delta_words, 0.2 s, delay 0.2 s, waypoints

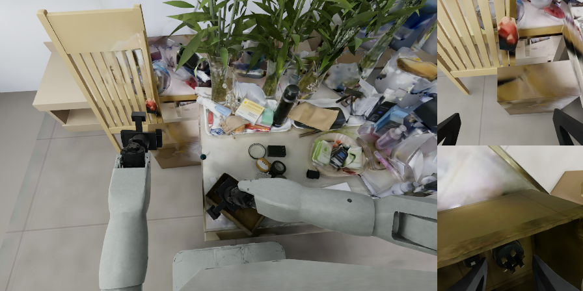R 26 849 201, -27 95 18, -64 -32 70, 42. L -276 713 409, -15 62 77, 99 14 8, 89. Base. Head -6 63. Camera 1324, 0 90 45, 100 -1 0

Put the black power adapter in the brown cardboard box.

R right 40 up 82 away 45 tipnear 2 cw 8 tipright 1 open 4 L up 1 away 1 tipaway 0 B500500500
